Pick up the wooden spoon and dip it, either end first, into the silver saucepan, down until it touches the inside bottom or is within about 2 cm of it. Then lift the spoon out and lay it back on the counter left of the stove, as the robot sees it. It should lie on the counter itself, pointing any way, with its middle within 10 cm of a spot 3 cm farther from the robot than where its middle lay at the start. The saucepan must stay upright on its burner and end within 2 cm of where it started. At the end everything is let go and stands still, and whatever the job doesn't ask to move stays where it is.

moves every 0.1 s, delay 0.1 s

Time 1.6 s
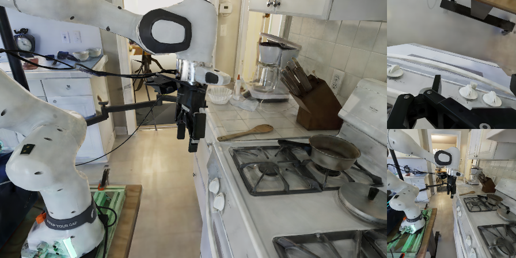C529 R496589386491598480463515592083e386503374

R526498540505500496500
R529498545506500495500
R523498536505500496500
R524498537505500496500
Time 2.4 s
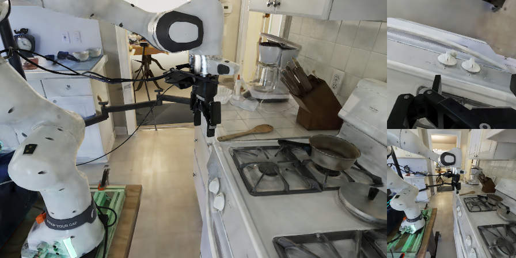C529 R508589406501599489461511592083e396500375

R525500540506499496500
R529500546507499495500
R523500538506500496500
R523501539506500496500
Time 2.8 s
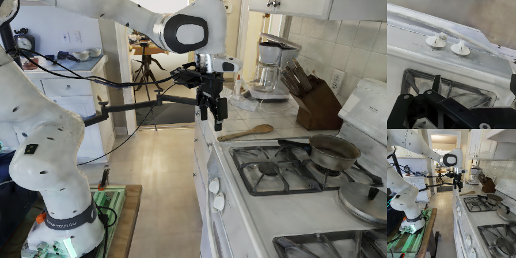C529 R515589416506600494459508591083e401499376

R525501540507500496500
R528501545507499495500
R523501537506499496500
R523503539506499497500
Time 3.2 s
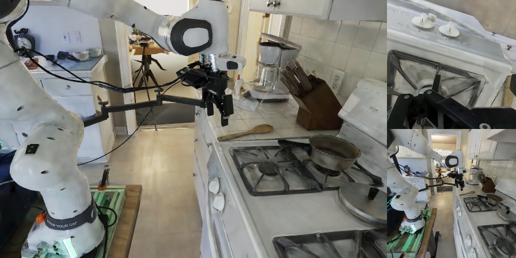C529 R521590426511599499458506591083e407498378

R525503541507500496500
R528504546507500496500
R522503537506500497500
R521504536505500498500
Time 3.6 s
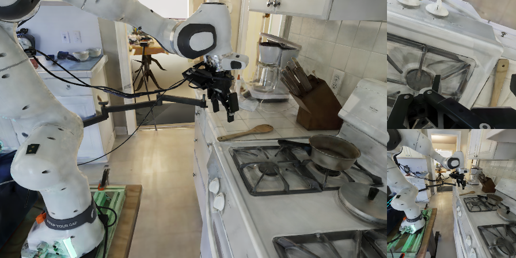C529 R526591435516599503457504590083e412498379

R521504533504500498500
R520503531504500499500
R519503528503500499500
R517503524
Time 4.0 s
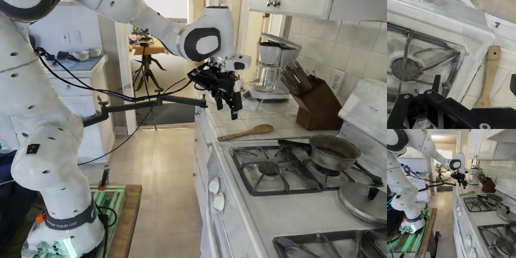C529 R531593444517598508455501589083e419498381

R515502520
R514502517
R513501515
R512501513
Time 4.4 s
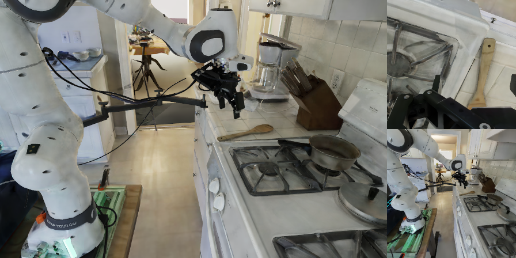C529 R534594449517598509455499589083e424499382

R512501513
R512501512
R510500510
R509499508
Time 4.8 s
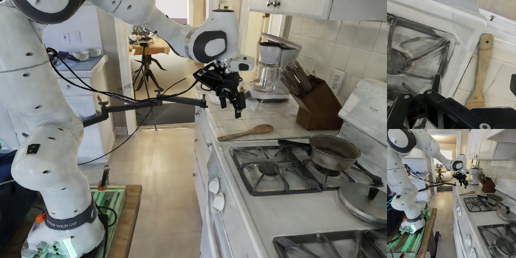C529 R535595451517598509455499589083e427499383

R507498506
R506498505
R506498504
R505498503
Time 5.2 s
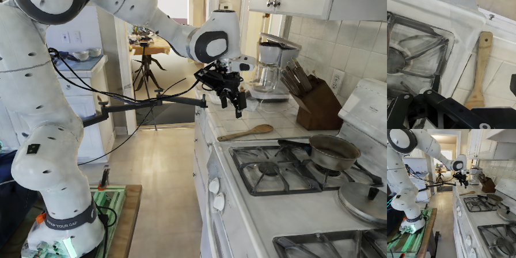C529 R536595452517598510455499589083e428499383

R505499503
R503500502
R502500501
hold
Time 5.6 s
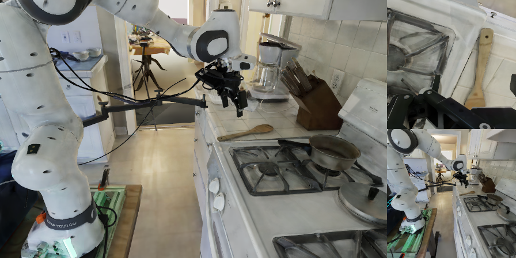C529 R537594453518598509456500590083e429499384

hold
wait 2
R502503504500500500495
R505507508500500500495
R510517518499501503491
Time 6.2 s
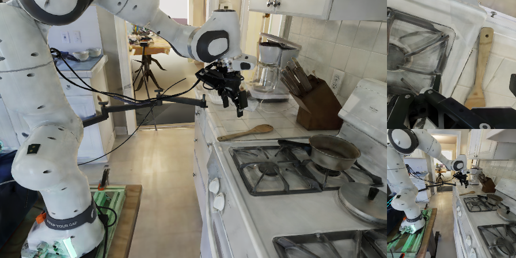C529 R538595454518598509456500590080e430500384

R514526526498501506495
R514526525498501506500
R515531525497501509495
R515534524496502510495
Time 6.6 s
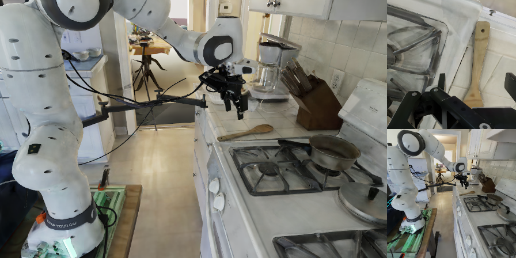C529 R540599459517598508457500590073e436501386

R513531521496502510500
R512534519496502509494
R510534516497501508494
R508533513497501507500
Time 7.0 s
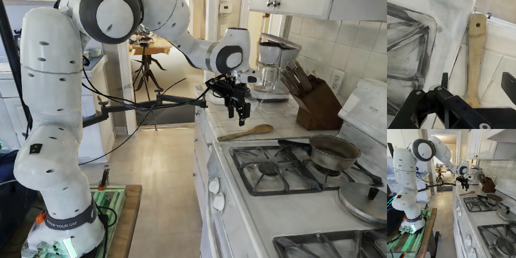C529 R544609465510599505458500591066e449507390

R505524509497501506500
R503519505497500504495
R502515502498500503495
R501513500498500502500
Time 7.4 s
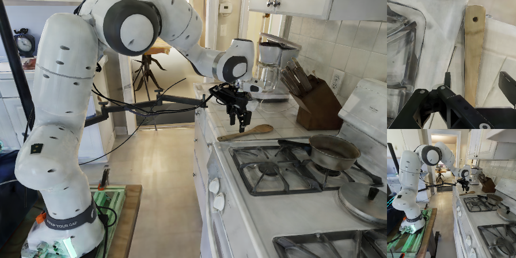C529 R546620469505600503459499591058e458512393

R501511499
R501510499
R501509499
R502509499
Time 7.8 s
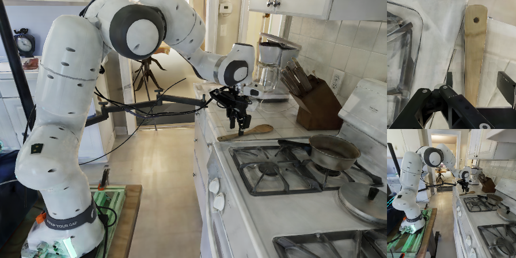C529 R546623470503600502459499591056e460514394

R502509499
R503509499
R502506499
R502503499
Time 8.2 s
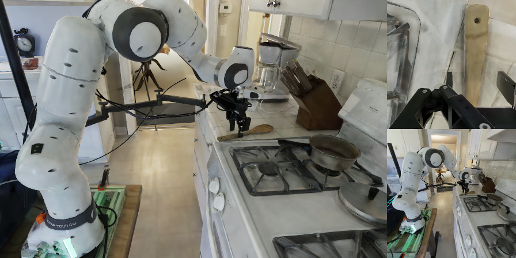C529 R546626470503600502459499591056e461515394

R502501498
R502499498
R502499498
R502499498
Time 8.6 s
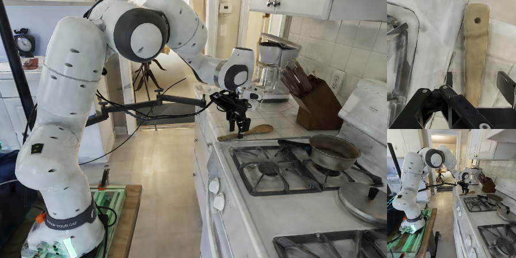C529 R546627470503600502459499591056e461515395

R501499498
hold
hold
hold
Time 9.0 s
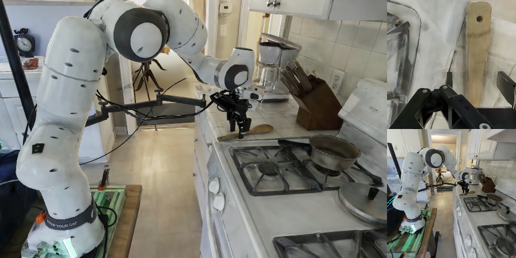C529 R546627470503600502459500591056e461515395

hold
R499499499500500500460
R499499499500500500460
R499499499500500500460
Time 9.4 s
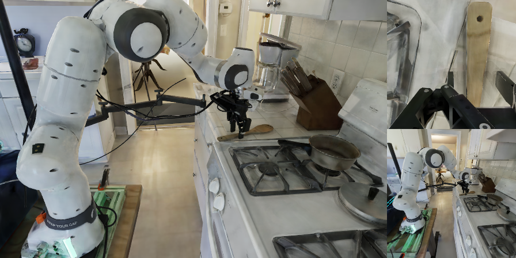C529 R547627470503600501459500591054e461515395

R499499500500500500460
R499499500500500500464
R499499500500500500473
R499499499500500500478
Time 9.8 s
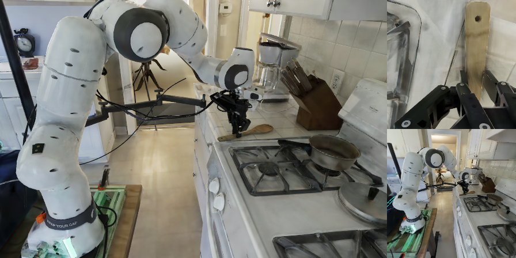C529 R547627470503600501459500591023e461515395

R499499499500500500478
R499499499500500500478
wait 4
R499495499
R499489499
R499474500502503503490
R499460501504506505490
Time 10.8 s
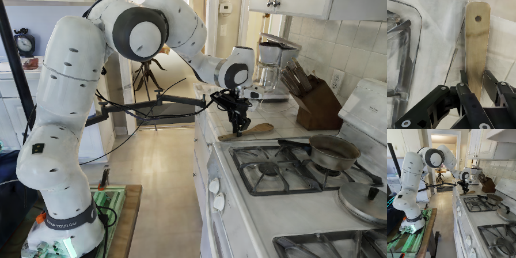C529 R547625470504600502459500591023e461514395

R501448500507511508490
R503443499510515511490
R508446497512518513490
R511452495512519514490
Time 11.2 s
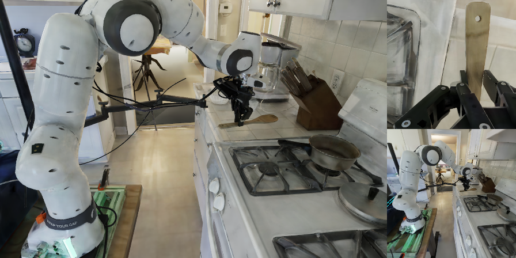C529 R548611470500600508469492595023e458512393

R515460493513519514490
R518465493513519514490
R523469490514519515490
R526470487514519515490
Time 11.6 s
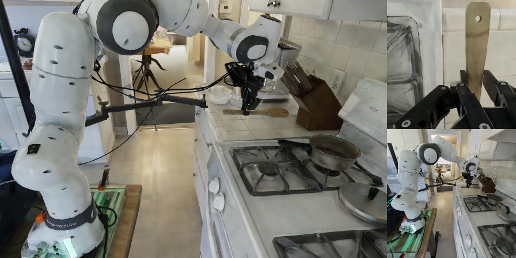C529 R552598467492597521489478597023e458511389

R531474484514519515490
R535478482514518514490
R530486488511514512490
R531489486510512511490
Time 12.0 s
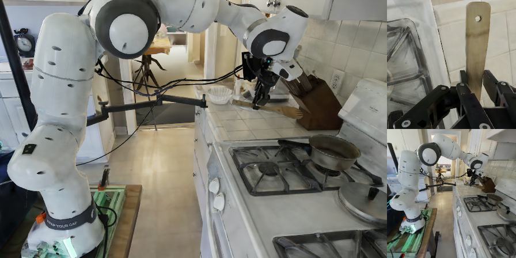C529 R560589460487593534510467594023e461512386

R532490485510512511490
R533489483511512511490
R536490477511511511490
R538492473511511511490
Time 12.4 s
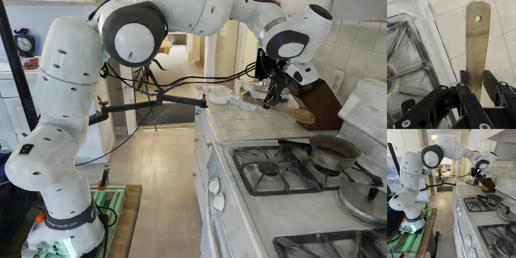C529 R567586455486590541522462590023e465515384

R539494472510510510490
R529497482508507508490
R526499484507506507490
R523499487507505506490
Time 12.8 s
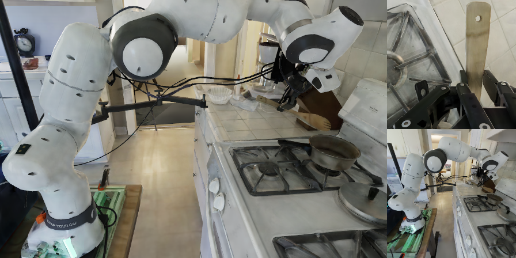C529 R577583445485586549534458584023e471520380

R522499487507504506490
R521499486506504506490
R519500487506503506490
R517500489506503505490
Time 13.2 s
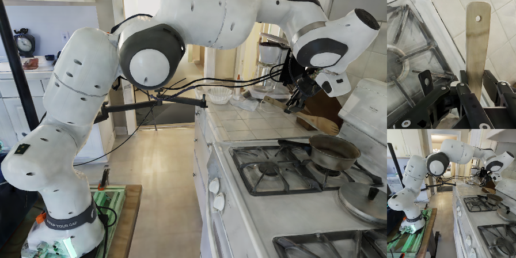C529 R582583441485584552538457582023e475524378

R514500491505502504490
R512500492505502504490
R511500493505502504490
R510501493505502504490
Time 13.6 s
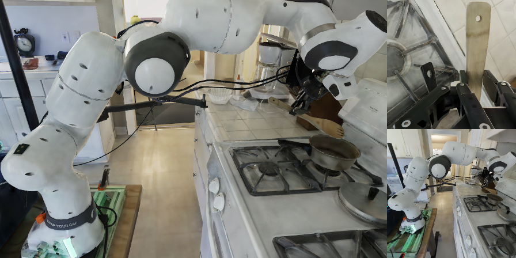C529 R585583438485583553540456580023e478526377

R510501492505502504490
R508501494504501504490
R507501496504501504490
R506501498504501504490
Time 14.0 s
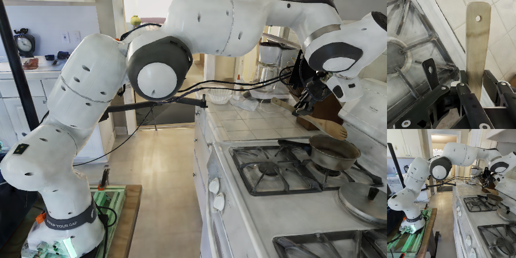C529 R587583436485583554541456580023e479528377

R505501498504501504490
R504501499504501503490
R504501499504501503490
R504501499503501503490
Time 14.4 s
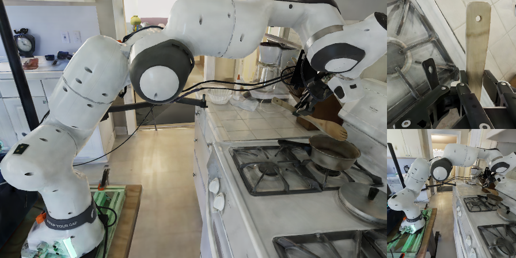C529 R587583436484582555541456579023e480529377

R503500499503501502490
R503499500
R501498501
R499497502
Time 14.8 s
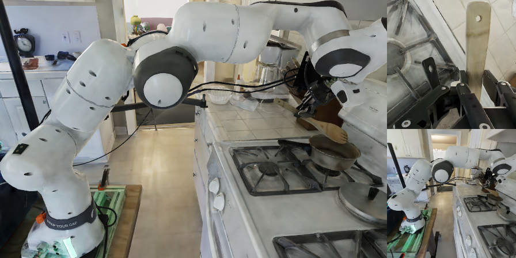C529 R588584435482580557543454578023e482532376

R498498502
R498499501
hold
R499501499
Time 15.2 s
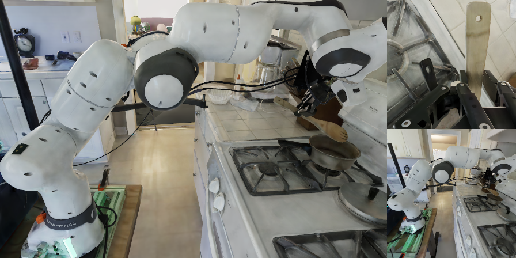C529 R588583436482580558543454577023e482532376

R499501498
R499501499
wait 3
R501505499501501501490
R503510499502502502490
R507515500506504504490
R511518501509506506490
R515519502512508507490
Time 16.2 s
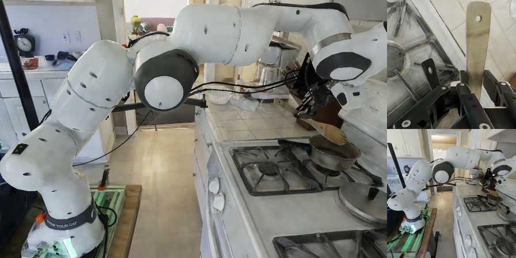C529 R588584435482579558545454577023e482532375

R518518502512508506490
R517513503510507504490
R517510504508506503490
R516506505506505502490
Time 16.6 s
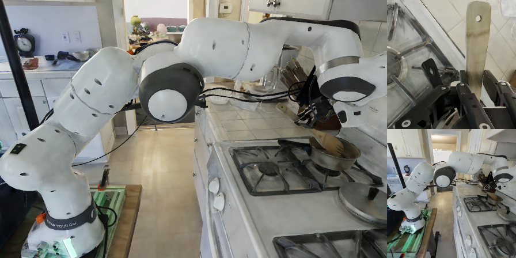C529 R590591434479571567554451568023e485537372

R516505505506505501490
R516505505506505501490
R514504504505504500490
R514505503504504500490
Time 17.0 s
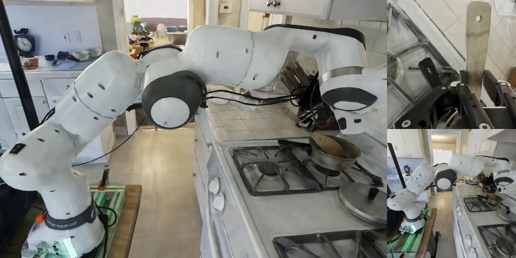C529 R592593435479567571557449565023e487539371

R514506503504504500490
R513505504503503500490
R512503504503503499490
R511502504502502499490
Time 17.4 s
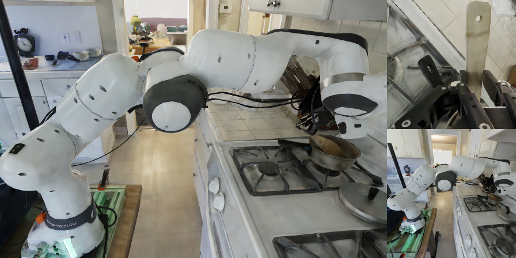C529 R593594435480566573559449563023e488540371

R510500504
R510499503
R510500503
R509501503
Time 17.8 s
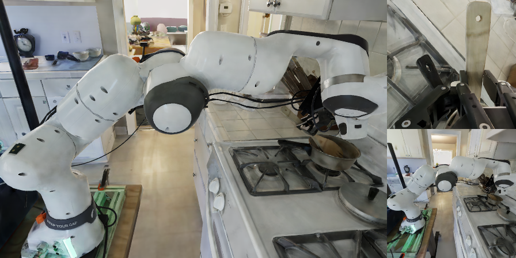C529 R593594435480565573559449562023e488541371

R506502503
R504501503
R502500502
hold
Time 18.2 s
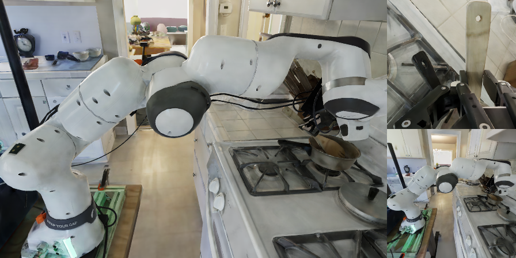C529 R595595435481564574560447561023e489543371

hold
hold
hold
R499501499
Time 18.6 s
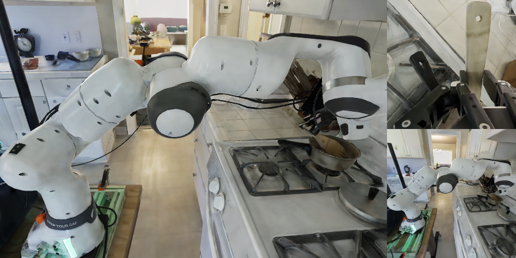C529 R596594436482564574559447560023e489543371

R499501498
R499501498
R499501498
R499501498
R497499499498499499490
R495496499497498498490
R489488500493495496490
R484481500488493493490
R476474501483489489490
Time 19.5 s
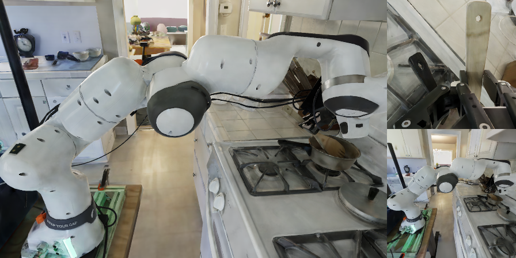C529 R595593437482565573558447562023e488542372

R469469502480487487490
R461474509479485487490
R456482514480484488490
R460492513483486491490
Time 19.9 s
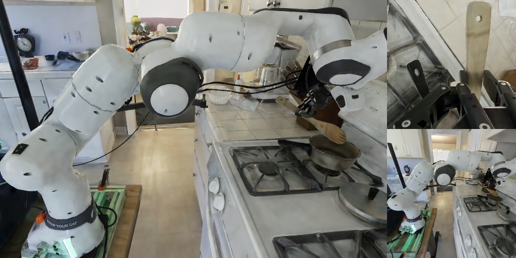C529 R591585440483576563548451572023e484535376

R462505515484487491490
R463515516485487490490
R464520517486487490490
R463522519485486490490
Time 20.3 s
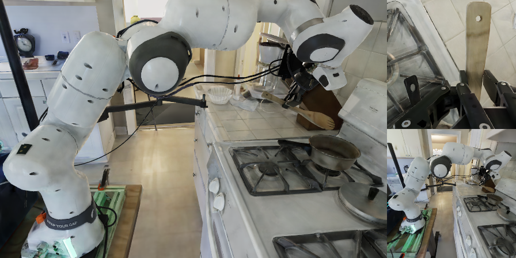C529 R581582450483586549534459584023e477526382

R462522519484486490490
R464521517485486490490
R464522518485486490490
R464524517485485490490
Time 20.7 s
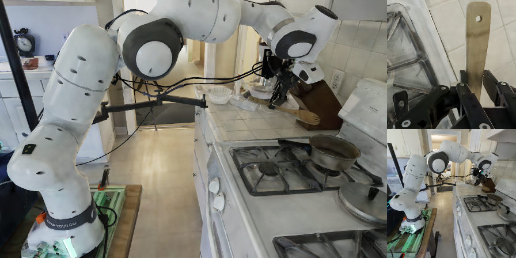C529 R572588460486592537522467592023e471521387

R467523515486486490490
R468526515485486490490
R469528514485486490490
R471528512486487490490
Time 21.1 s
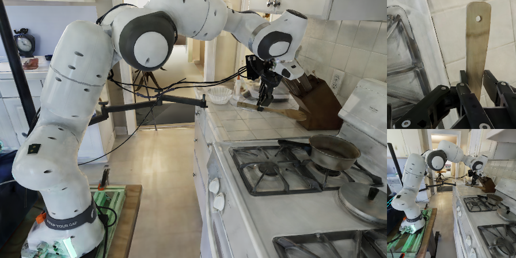C529 R564595468490597524509477597023e467519392

R473532511486488490490
R475536508486488490490
R477538506486488490490
R481540503488489492490
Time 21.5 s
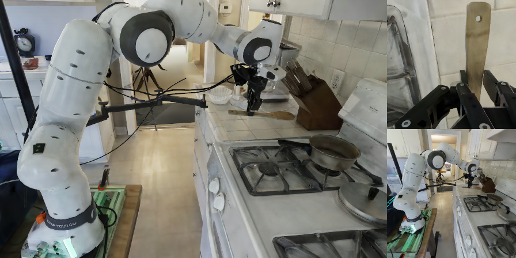C529 R558603474495599514498486599023e465518396

R486539500490491493490
R490536497492493494490
R494530496493495496490
R496526495495496497490
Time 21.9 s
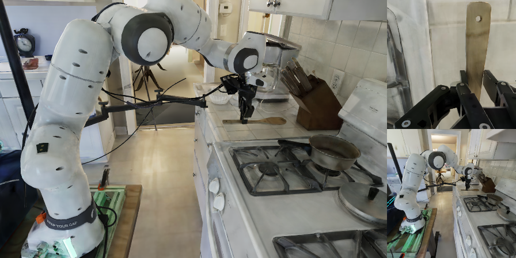C529 R553615477501600504489496599023e464518399

R498521496496496497490
R499519496497497497490
R499516496497497498490
R498515497497497498490
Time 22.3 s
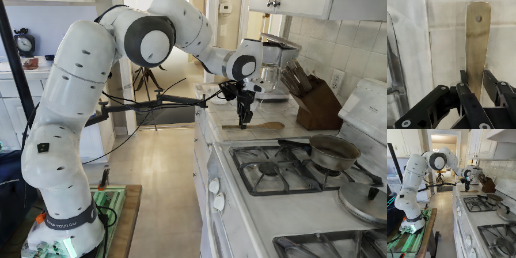C529 R553621477502600503488498599023e465519400

R498513497498497498490
R498513497498497498490
R498513497497497498490
R498512496497497498490
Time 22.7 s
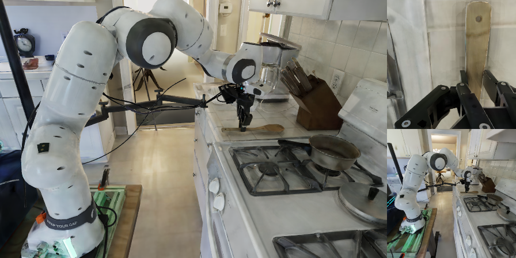C529 R553624477502600503488497599023e465520400

R498510497497497498490
R498508497498497498490
R498506497498497498490
R497505496498497498490
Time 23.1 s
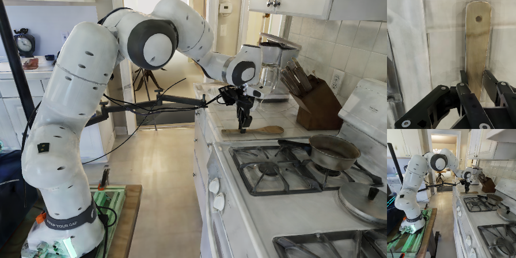C529 R553625477502600503488498599023e466521401

R497504496497497498490
R497504496497497498490
R497503497498497499490
R497501498
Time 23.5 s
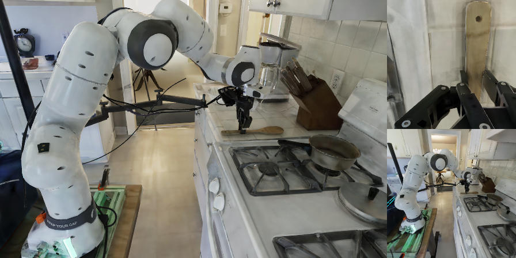C529 R553626477503600501487499599023e466521401

R498500498
R498500498
R498499499
R498499499
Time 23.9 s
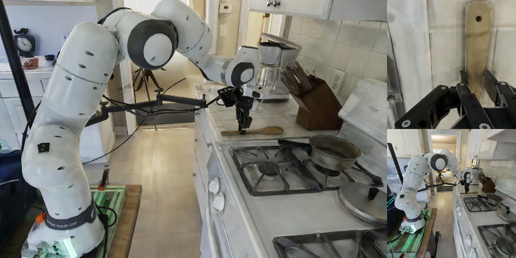C529 R553627476503600501486500599023e466521401

R498499499
R498499499
R498499499
R498499499
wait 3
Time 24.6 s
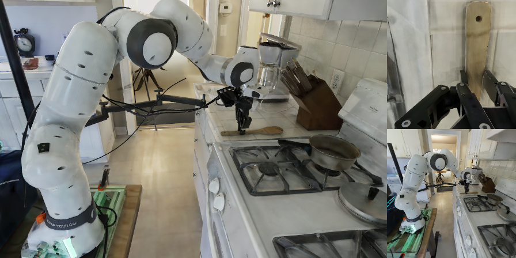C529 R552627476503600500486500599023e465520401

hold
hold
R500499500500500500526
R500499500500500500526
R500499500500500500526
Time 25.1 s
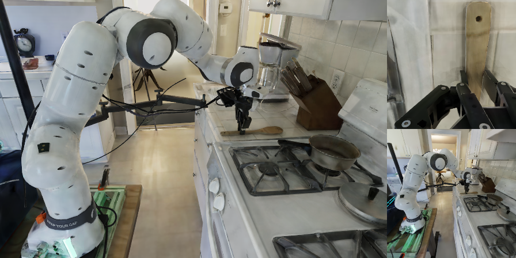C529 R552627476503600500485500599027e465520401

R500499500500500500517
R500500500500500500509
hold
hold
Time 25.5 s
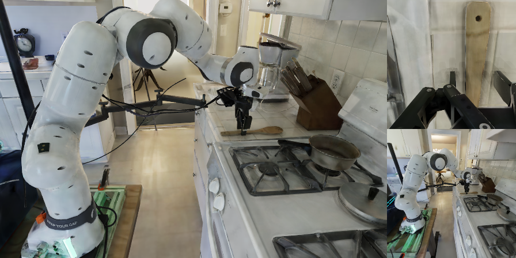C529 R552626476503600500485500599049e465520401

hold
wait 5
R500494500500501500518
R500488500500501500518
R495472500500501500532
